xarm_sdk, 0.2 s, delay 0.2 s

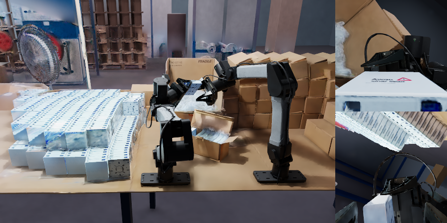R 284 84 281, -18 94 -30, -82 -31 -48, 66. L 240 140 320, 74 -67 11, -46 -38 80, 85. Camera -912 252 664, 93 -3 -37, -3 -100 0
right.set_servo_cartesian([284.3, 84.1, 280.6, -121.4, 55.5, -15.6])
right.set_gripper_position(568)
left.set_servo_cartesian([239.6, 139.8, 320.1, 82.1, -36.1, 52.6])
left.set_gripper_position(738)

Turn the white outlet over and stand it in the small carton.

right.set_servo_cartesian([277.0, 85.9, 306.2, -114.8, 52.6, -9.0])
right.set_gripper_position(581)
left.set_servo_cartesian([240.0, 139.1, 317.0, 83.1, -35.3, 51.9])
left.set_gripper_position(384)
